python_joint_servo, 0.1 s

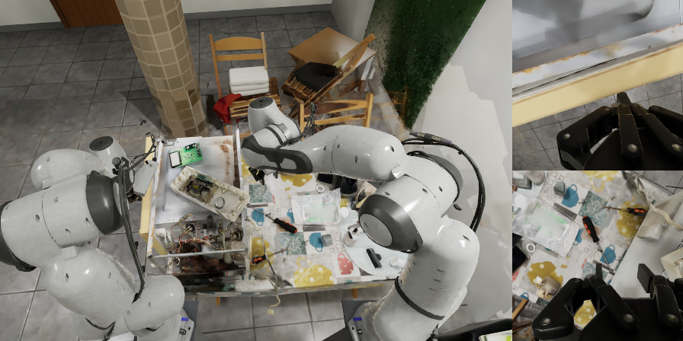R joints 34 16 3 -108 0 116 6, 461 -1 387, -12 -8 -99, -51 86 -1, 54. L joints 15 2 5 -146 1 149 -62, 432 507 299, 1 2 -100, -98 19 -1, 0. Camera -137 34 1319, 56 1 -83, 0 -100 -1
right.servo_j([0.598, 0.280, 0.050, -1.892, -0.008, 2.029, 0.098])
right.gripper.move(0.054)
left.servo_j([0.269, 0.033, 0.079, -2.549, 0.022, 2.602, -1.078])
left.gripper.move(0.000)

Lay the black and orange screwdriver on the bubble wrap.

right.servo_j([0.564, 0.319, 0.055, -1.919, 0.011, 2.079, -0.049])
left.servo_j([0.283, -0.037, 0.088, -2.567, 0.019, 2.563, -0.968])
